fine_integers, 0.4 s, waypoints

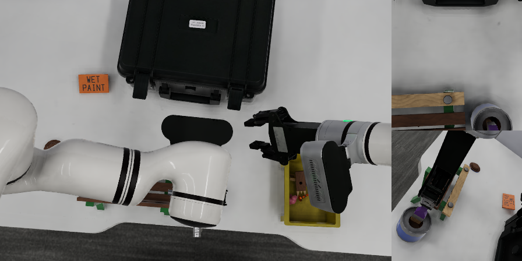R 352 -79 172, 16 67 -72, 80 33 49, 35. L 247 6 112, 9 0 -100, 2 -100 0, 10. Camera 156 3 975, 23 2 -97, 10 -99 0
35178,-7885,17213,-13338,-23942,-10664,3516,24660,639,11218,-31365,-314,-1377,996

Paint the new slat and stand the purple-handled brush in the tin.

35190,-7870,17210,-13362,-23926,-10670,3520,24615,108,10921,-31368,-296,-1402,0
